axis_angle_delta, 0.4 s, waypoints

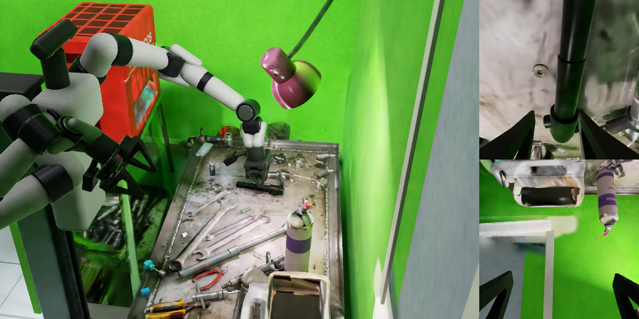R 278 -247 401, 77 1 -64, 0 100 1, 89. L 473 293 49, 21 -4 -98, 12 99 -2, 39. Camera 628 -1183 1077, -13 83 -54, 99 15 0

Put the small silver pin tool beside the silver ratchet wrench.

left position: -1.8 -3.0 2.6; rotation: 0.05 -0.02 1.00 20.0; gripper: 4.0
